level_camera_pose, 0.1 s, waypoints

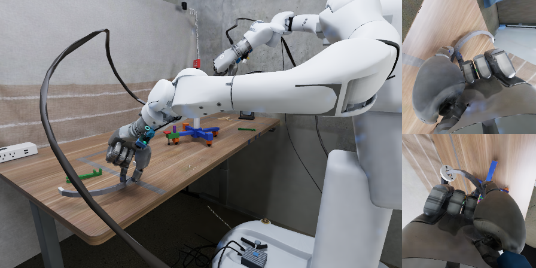R 95 61 1057, -2 87 50, 100 5 -6, 7, tips -44 -153 229, -42 -165 228, -20 -142 134, 1 -143 131, 21 -149 123. L -204 293 544, -26 87 -42, -85 0 53, 6, tips -60 157 215, -60 171 216, -32 149 122, -11 151 120, 9 157 112. Camera 329, 0 27 96, 100 0 0
R524515514498587550600505494007t500500500i500500500m500500500r500500500l500500500 L449573386474587458415500553006t500500500i500500500m500500500r500500500l500500500

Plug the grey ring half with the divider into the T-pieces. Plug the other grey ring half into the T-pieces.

R523514521488587548599506513000 L455559400465587465428499569000
